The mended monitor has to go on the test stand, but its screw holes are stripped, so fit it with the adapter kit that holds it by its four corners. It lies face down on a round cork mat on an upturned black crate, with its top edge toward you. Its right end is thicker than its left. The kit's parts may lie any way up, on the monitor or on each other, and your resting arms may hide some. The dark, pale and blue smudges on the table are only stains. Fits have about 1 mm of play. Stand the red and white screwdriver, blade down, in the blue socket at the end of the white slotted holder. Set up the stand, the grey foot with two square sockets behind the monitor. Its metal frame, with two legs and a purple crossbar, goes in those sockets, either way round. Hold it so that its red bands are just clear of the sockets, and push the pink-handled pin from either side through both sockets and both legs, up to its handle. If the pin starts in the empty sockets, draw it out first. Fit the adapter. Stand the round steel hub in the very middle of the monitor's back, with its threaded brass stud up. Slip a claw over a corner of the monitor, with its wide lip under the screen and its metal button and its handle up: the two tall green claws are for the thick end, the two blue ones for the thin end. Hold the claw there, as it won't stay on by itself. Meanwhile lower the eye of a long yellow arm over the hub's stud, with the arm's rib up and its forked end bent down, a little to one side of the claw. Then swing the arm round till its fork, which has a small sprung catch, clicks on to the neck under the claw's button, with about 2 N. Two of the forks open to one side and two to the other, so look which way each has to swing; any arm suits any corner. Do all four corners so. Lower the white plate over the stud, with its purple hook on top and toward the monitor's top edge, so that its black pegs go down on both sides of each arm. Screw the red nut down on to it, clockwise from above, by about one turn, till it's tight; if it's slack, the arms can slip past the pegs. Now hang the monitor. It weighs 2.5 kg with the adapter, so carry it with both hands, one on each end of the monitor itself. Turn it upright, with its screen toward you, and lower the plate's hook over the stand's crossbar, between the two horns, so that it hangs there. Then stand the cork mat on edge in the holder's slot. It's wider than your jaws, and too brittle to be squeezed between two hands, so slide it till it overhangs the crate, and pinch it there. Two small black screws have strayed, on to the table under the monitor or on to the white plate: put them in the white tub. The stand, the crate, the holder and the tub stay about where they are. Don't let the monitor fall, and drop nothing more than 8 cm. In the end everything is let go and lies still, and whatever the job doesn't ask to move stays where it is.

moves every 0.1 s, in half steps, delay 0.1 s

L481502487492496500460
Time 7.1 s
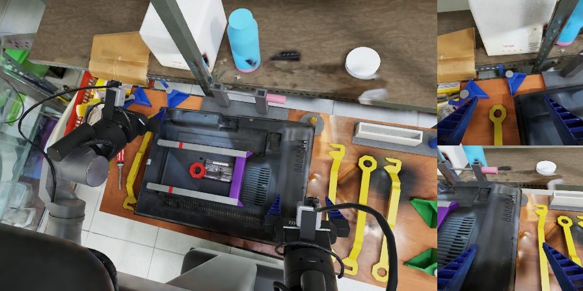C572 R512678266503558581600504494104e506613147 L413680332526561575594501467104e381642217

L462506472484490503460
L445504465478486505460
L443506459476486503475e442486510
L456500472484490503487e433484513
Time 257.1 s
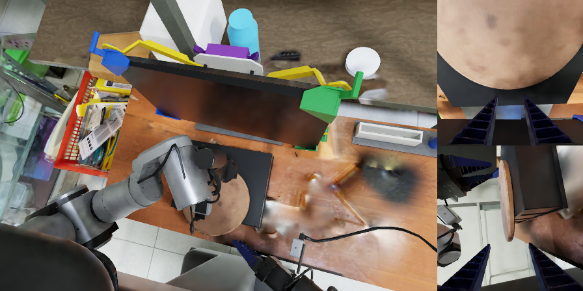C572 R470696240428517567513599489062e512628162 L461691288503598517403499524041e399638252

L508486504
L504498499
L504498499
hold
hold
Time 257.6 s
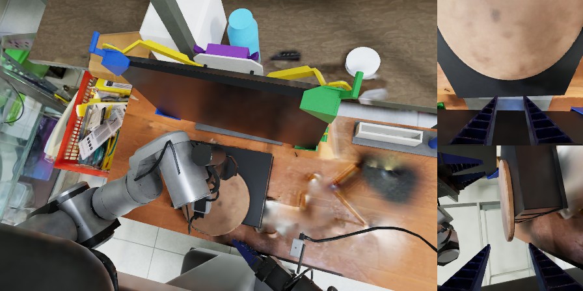C572 R470696240428517567513599489062e512628162 L462688289504598518403500524041e400637254

hold
hold
R485504513500500500475 L485514519500504492479
R468506527500500500475 L470528539501510483479
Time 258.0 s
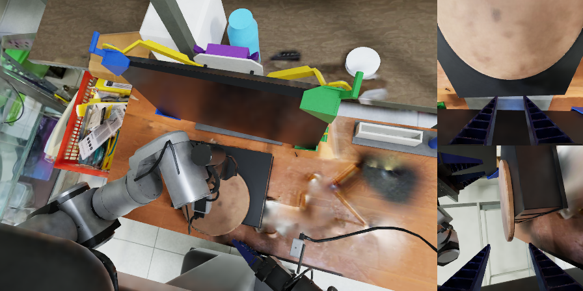C572 R470696240428517567513598489056e511629163 L462688290506598518403502525036e398637253

R465504530501500502486 L447530544502512485489
R472504525 L445524538502516485500
R477506520 L448520535502514485500
R478504517 L441504518499514496500
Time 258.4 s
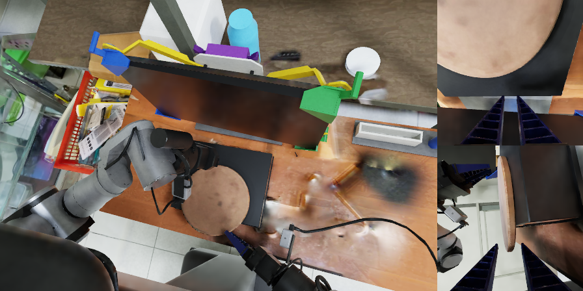C572 R464698246428517567513599489038e509631165 L453693298520597517408513536021e383637252

R478504517 L432490502497518505500
R479504519e505506509 L431484501498520507500
R487502512e512502505 L456492501499512504500
R494500502 L456498501500510506500e463480509
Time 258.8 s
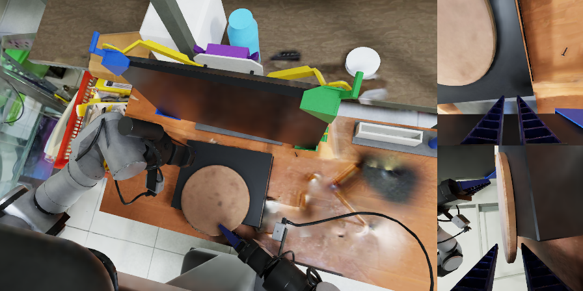C572 R460698249428517568513599489038e509632167 L440692299520597513413512547021e370633253

L439500498499514511500e453472510
L426500504500516515500
L459500502500510506500
L463516503497508509500
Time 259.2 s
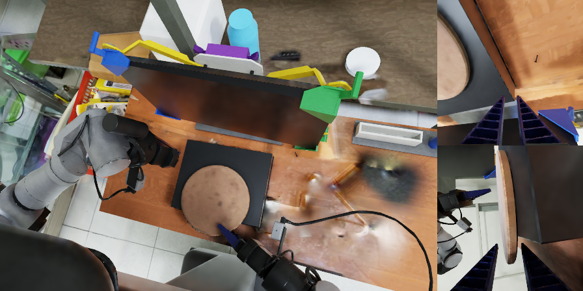C572 R460698249428517567513599489038e509632167 L429692299514598511417506555021e363629254

L459526502493510513500
L453528504493508513500
L463522503495506510500
Re512498498 L478514503496504508500
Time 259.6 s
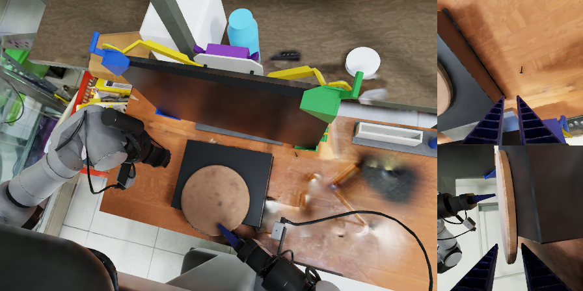C572 R460698249428517567513599489038e509632167 L421696299508600506421502561021e361627255

Re512498498 L484516503497504505500
L485518500495504506500e498490513
L485518500495502506500e498490515
L489512505
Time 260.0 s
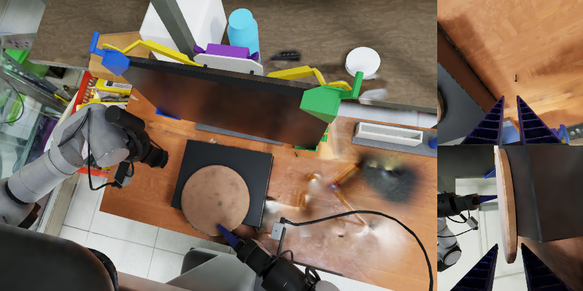C572 R460698249428517567513599489038e511632167 L418700299504600503422501563021e360626257

L490512501497502505500
L492512500
L494510500497502503500
L494510500
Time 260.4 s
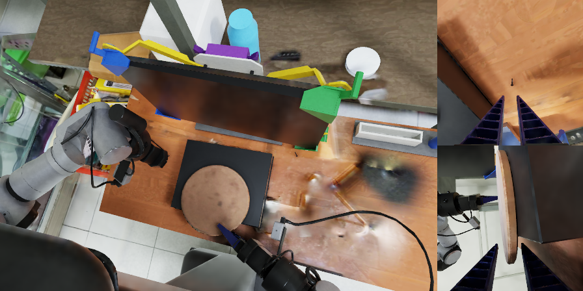C572 R460698249428517567512599489038e511632167 L416702300501600502423500564021e361625258

L496508501
L498504501
hold
hold
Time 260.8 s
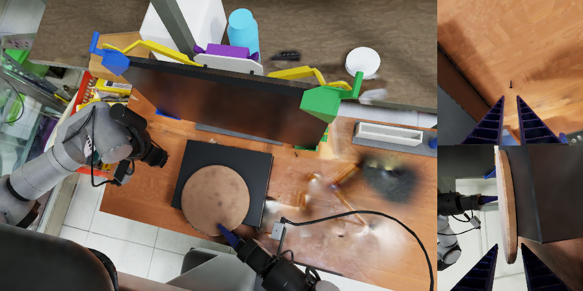C572 R460698249428517567513599489038e511632167 L416703300501600501423500564021e361625258

hold
R500500500500500500462
R500500500500500500462
R500500500500500500477
R501504497499500498486
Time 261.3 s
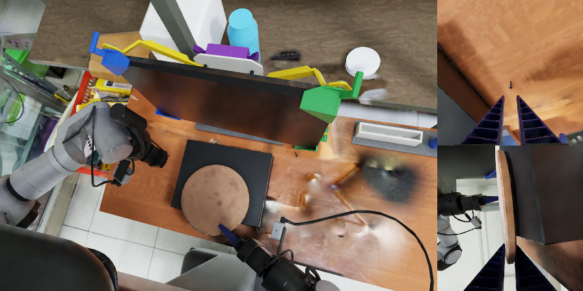C572 R460698250428516567512599489015e511632167 L416703300501600501423500564021e361625258

R501504497499500498486
R501502497499500498486
hold
R501504497
R501504497
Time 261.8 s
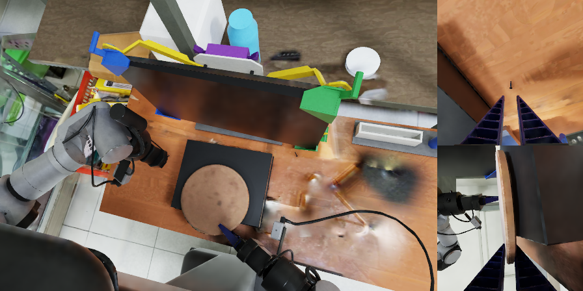C572 R460698250428517567513599489015e511631167 L415703300501600501423500564021e361625258

hold
R499480498 L501516502499500503500
R499458498 L499532503
R498436501 L500534500
R499426503503500501487 L499530498
R515430493492492500490 L499524496
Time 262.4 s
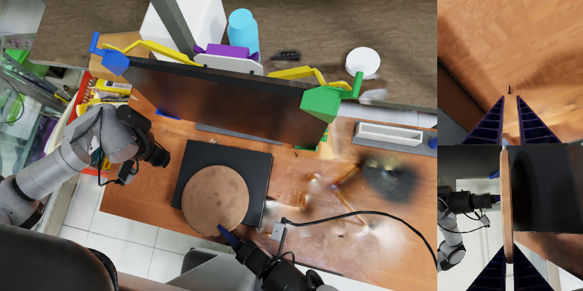C572 R460690249429519567514598487011e514627161 L415708300500600501424499564021e363626258

R530432489484486501490 L499520496
R527446494489488499490 L499514498
R531452490487488500490 L501508497
R543452482479484500490
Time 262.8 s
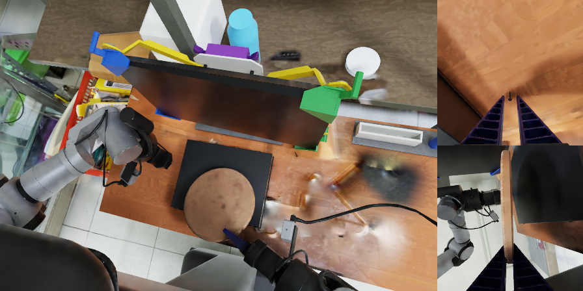C572 R467680246424527559516596477011e526619157 L415712300500600501423499564021e364627258

R534460489487486498490
R534460494487486498490
R543454489477486499490
R534460494485488498490
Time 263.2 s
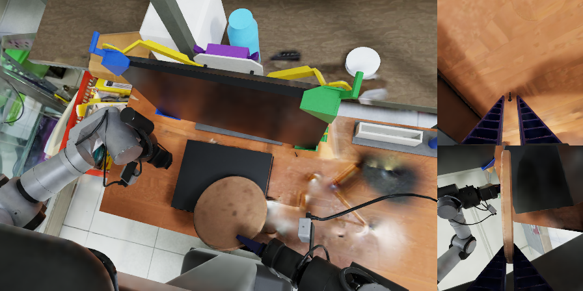C572 R476674243420537547521591463011e540610160 L415712300500600501423499564021e364627258

R534462500484490497490
R547460502475490495490
R537466505484492495490
R538470513483496493490
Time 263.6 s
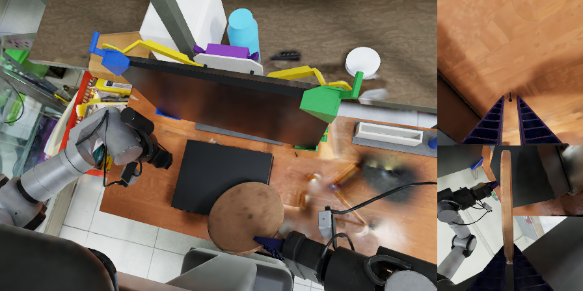C572 R486668242419547535527583451011e553601166 L416712300500600500423499564021e364627258

R548466519476498491490
R538472520484496490490
R534478523484500490490e526474536
R543478531477504488490e531468545
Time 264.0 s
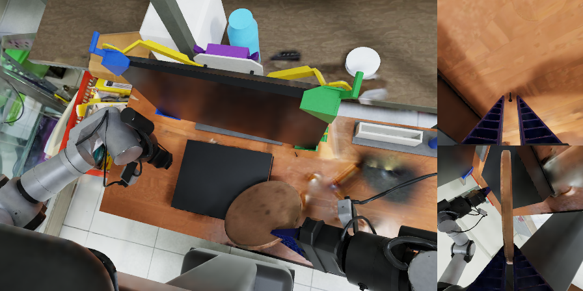C572 R495663246423558527533572439011e561592173 L416712300500600500423499564021e364627258

R534480529484502490490
R535482531486504488490
R543484537478506484490
R535486533486504488490
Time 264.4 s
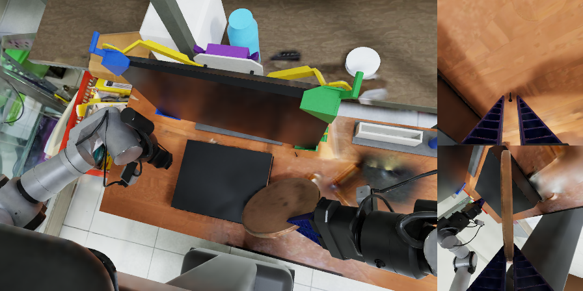C572 R505661252431569521536558427011e566585182 L416712300500600500423499564021e364627258

R534486529484504488490
R542486533477506486490
R533486534486504488490
R535488531486506488490
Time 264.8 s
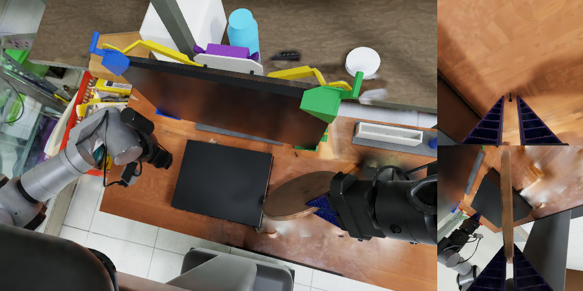C572 R514659259440578514538544419011e570580193 L416712300500600500423499564021e364627258

R542486535479508486490
R536486535484506488490
R534486535486508490490
R542488539484512488490
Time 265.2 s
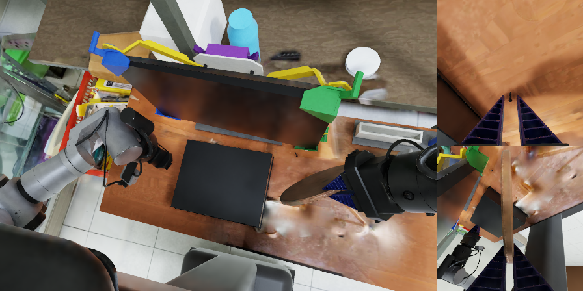C572 R523657266449586507537530412011e571580202 L416712300500600500423499564021e364627258

R538488541486510490490
R538488541486512490490
R543488545486516490490
R539488544489516491490
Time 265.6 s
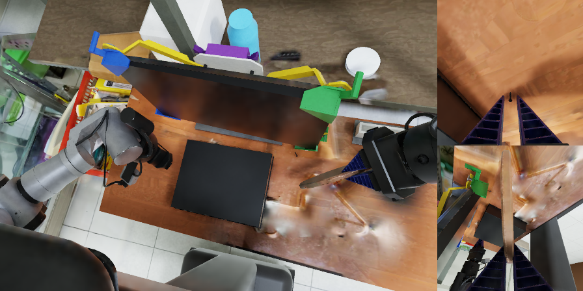C572 R533655275458591503529516406011e570582211 L416712300500600500423499564021e364627258

R538492543491518490490
R542492548491520490490
R539492544491518492490
R537492545493518492490
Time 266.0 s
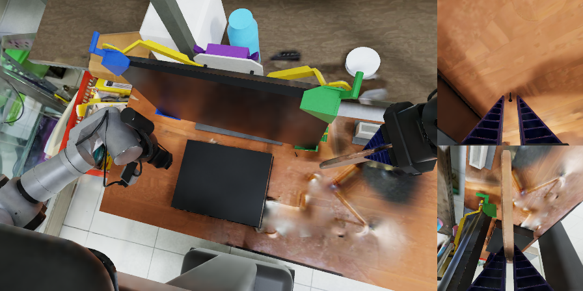C572 R543654284466594502516508402011e568584221 L416712300500600500423499564021e364627258

R540492548495522491490
R533492544496520493490
R535494544496520493490
R538494549496522493490
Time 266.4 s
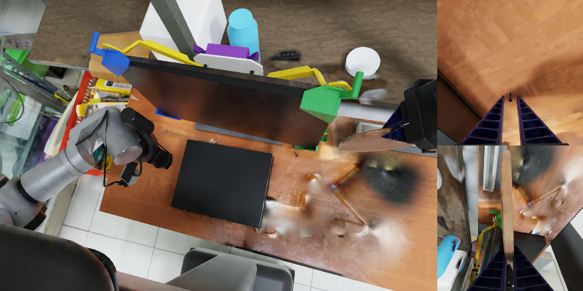C572 R553653294473596503501504400011e565584229 L416712300500600500423499564021e364627258

R533494544496520493490
R527494540496518495490
R526494536496518495490
R522494531498514494490
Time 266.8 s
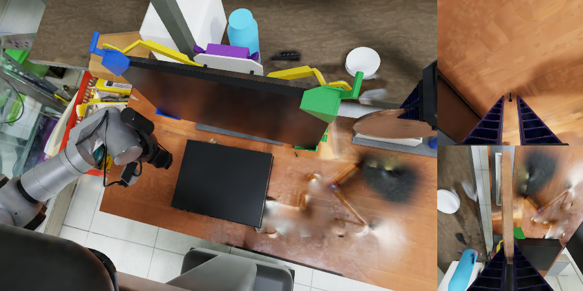C572 R561653303480598504485501401011e561584238 L416712300500600500423499564021e364627258

R516496524499510496490
R505496515497506499490
R499506509
R495512506501500502490
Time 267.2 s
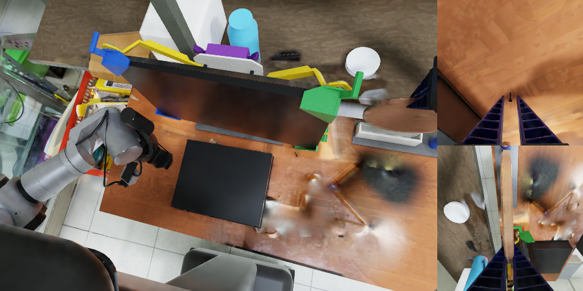C572 R565653307483598505478501402011e557582244 L416712300500600500423499564021e364627258

R495514504e499496503
R494512502498500501490
R500508500
R493508504
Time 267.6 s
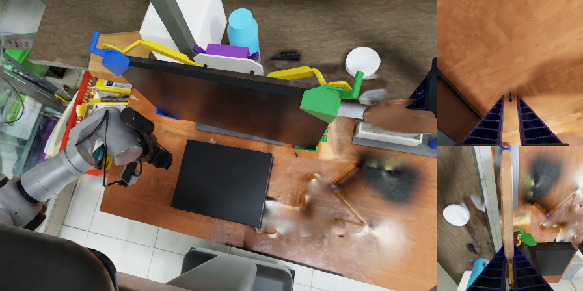C572 R566656308484599505477501403011e556582245 L416712300500600500423499564021e364627258

R493508504501500502490
R493508504
R494504500
R492500500
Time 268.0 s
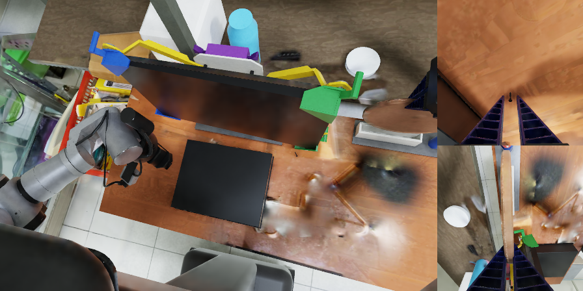C572 R566658308484599505476501403011e556583246 L416712300500600500423499564021e364627258

R492500500
R492498500
R492498500
R492498500
R492498500
R494500502
